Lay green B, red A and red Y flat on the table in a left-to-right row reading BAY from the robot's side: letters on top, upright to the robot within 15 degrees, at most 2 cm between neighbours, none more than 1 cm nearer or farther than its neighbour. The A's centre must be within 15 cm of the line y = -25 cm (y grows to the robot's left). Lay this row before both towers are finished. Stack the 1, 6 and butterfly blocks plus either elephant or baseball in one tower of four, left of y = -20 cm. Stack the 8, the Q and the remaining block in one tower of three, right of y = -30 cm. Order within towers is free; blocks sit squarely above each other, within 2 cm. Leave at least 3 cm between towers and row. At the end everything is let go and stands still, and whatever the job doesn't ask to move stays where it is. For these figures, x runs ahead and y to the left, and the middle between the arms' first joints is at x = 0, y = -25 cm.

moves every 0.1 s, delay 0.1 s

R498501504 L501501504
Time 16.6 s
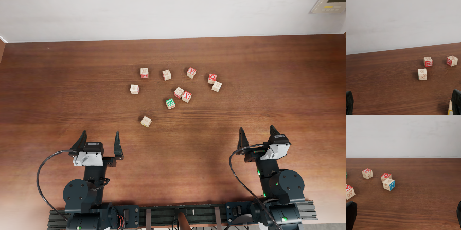C569 R565652298492509599600502508094 L446650296503508600599510496095

R495502508499499500500 L503502508499500500500
R489501519497497500500 L506503519497500499500
R484500528496495499500 L508503527495499499500
R477503541492491498460 L511506540490498498460
R472499550491488497460 L513500550489497498460
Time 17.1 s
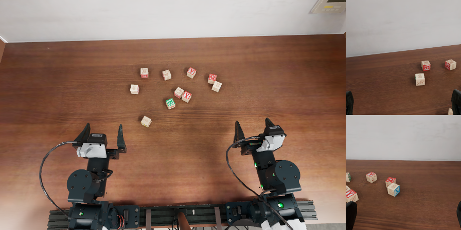C569 R561652306488512599599502512073 L450652304505512599599510494074

R465498557488481496481 L515498559486496497481
R459502558487476495500 L516500564484495496500
R457501557488472493500 L517502565482494495500
R458501555488471492500 L518503564481494495500
R459502554488470490500 L519501564482494495500
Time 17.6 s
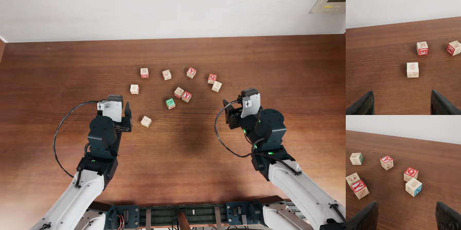C569 R549659328468537587594502534055 L456661325502542591600507495055

R460500554489469489500 L519501565482495494500
R461500555491469488500 L520503565481495494500
R461500556494469488500 L521504566482495494500
R462503558496470487500 L522506567484495493500
R461506558496470487500 L523509568484496493500
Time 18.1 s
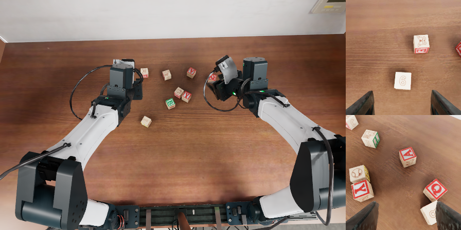C569 R537666350450565558577503563055 L462668349497572569600503500055

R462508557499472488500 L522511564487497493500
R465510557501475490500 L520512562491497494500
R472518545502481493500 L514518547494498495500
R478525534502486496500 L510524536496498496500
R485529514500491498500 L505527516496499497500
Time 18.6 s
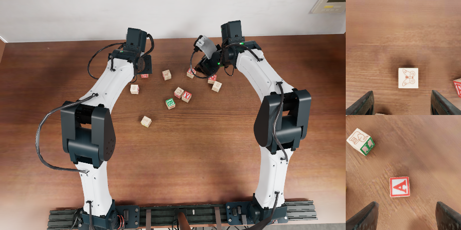C569 R526676372448578535556501583054 L469678371498586551600500504055

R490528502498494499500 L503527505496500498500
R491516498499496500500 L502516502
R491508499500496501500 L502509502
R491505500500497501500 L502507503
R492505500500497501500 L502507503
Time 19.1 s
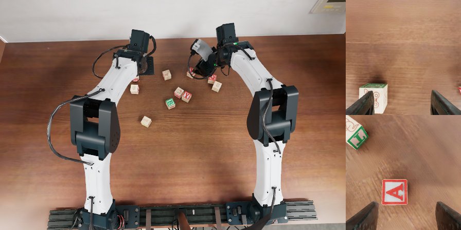C569 R526681373448579532554501584054 L470683372498587548600500504055

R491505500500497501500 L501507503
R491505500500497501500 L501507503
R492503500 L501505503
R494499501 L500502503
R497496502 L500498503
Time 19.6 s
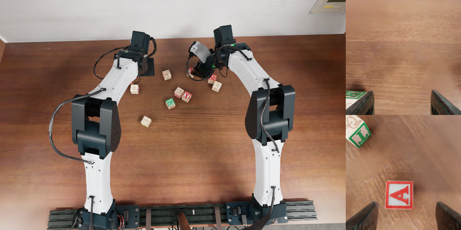C569 R524684372447580530552502586054 L470686372499588547600499504055

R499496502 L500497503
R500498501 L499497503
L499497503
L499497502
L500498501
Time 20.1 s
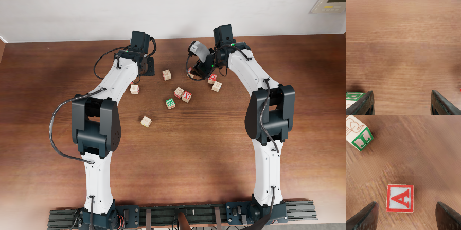C569 R524683372447579530551502586054 L470686372499588548600498504055

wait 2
L501485504504500500500
L502470508507500499500
L501453508509500498500
L500437507511500498500
L482435494502502499500
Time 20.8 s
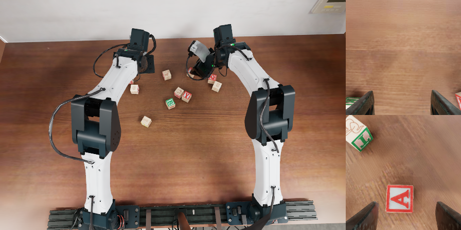C569 R524683372447579530551502586054 L471682374500586551600498504055

L465435482494504500500
L453469474490505500500
L452504469488508501500
L473533472488509501500
L492549476488509501500
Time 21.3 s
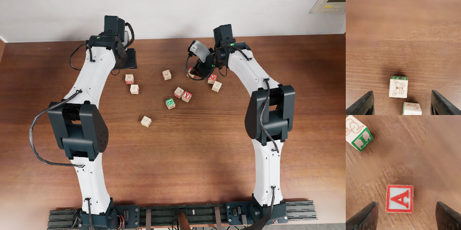C569 R524683372447579530551502586054 L454673368500592540600498505055

L504538486493508500500
L507532489494506500500
L506524488495505500500
L505517488495504500500
L504513489495503500500
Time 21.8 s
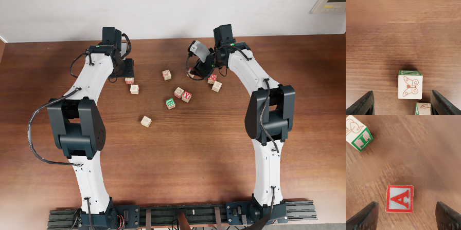C569 R524683372447579530551502586054 L452683365502593536600497501055

L504511490496503501500
L504511490496503501500
L504511490496503501500
L504509491497503501500
L504506494498502500500
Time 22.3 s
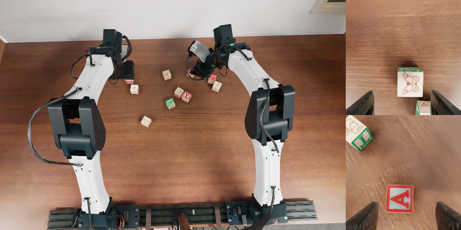C569 R524683372447579530551502586054 L452685363502594533600498500055

L504502497
L503499500
L502499500
hold
hold
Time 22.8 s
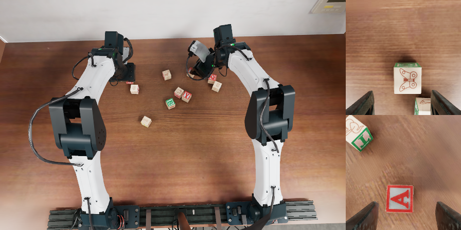C569 R524683372446579530551502586054 L453686363503595532600498498055

L500498501
L500498501
L500498501
L500498501
L500498501
L500498501
L500498501
R498507500 L502504503
R495515500499501499500 L504510505501501500500
R493524499498501499500 L504516506
R492533496496501498500 L503523503
R492537494494501497500 L501527501496501500500
R493539493493501496500 L500524500497500501500
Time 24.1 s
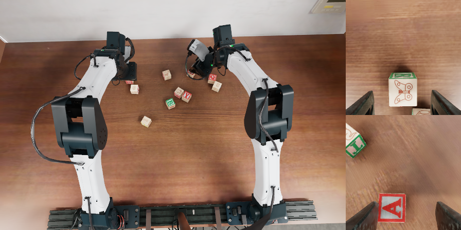C569 R522684375446577534551498586054 L454688365503594535600497497055

R494532494494501497500 L500518501
R496524496496502497500 L500513500
R496516498497501498500 L499513498
R497514497497501498500 L498513497497500501500
R496514496497501498500 L498513496497500501500
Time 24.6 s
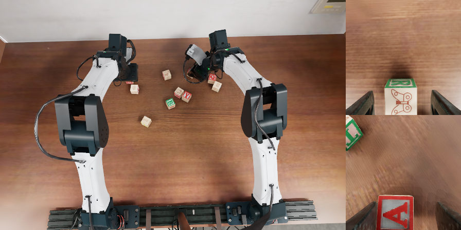C569 R522690374447579532551500586054 L455691366504593535600497497055

R496514496497501498500 L498512497497500501500
R496513496497501498500 L498512497497500501500
R497512496497501499500 L498510497
R499508498498501499460 L498505498498500500460
R501503499499500500460 L498501499499500500460
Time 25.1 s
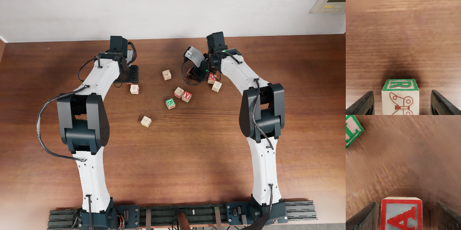C569 R520693373449580530552501585033 L455694366503594533600497497034

R501501500500500500467 L499500500500500500467
R500500500500500500472 L499500500500500500472
R501501500500500500472 L499500500500500500472
R501500500500500500472 L499500500500500500472
R500486504503500501490 L499488504502500500490
R499471508506500501490 L499477508505500500490
R501457505506502501490 L499469509506500500490
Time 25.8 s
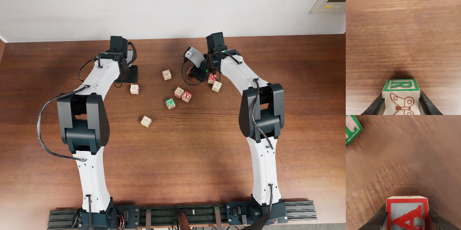C569 R520694373449580530552502585029 L455694365503594533600498497029

R503443504506504501490 L499462508507499500490
R516436491504513501490 L500444512511500499490
R527431482504521501490 L500427515514500499490
R539440473504531501490 L503412510512501499490
R547453471503539501490 L505406503509502500490
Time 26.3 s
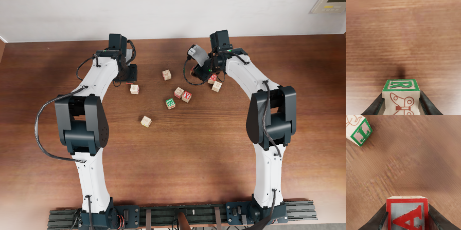C569 R524683368453581536562501578029 L454688364503595532600498496029

R552470467501544501490 L511430483506503500490
R556479468500548501490 L517455466504503500490
R558483469501550501490 L518483462502503500490
R558482471502551501490 L516500472503502499490
R559483470504551501490 L509510486503500499490
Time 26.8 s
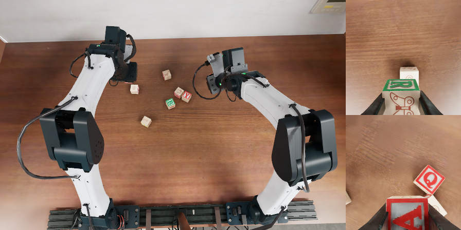C569 R542677351481582554595501532029 L459675353505595531600498491029

R560485469505551501490 L504513492
R560492468505547500490 L503504499504499499490
R560497469506543500490 L503499500503499499490
R546512479505534499490 L503492502503499499490
R532524487504526499490 L503491503504499499490
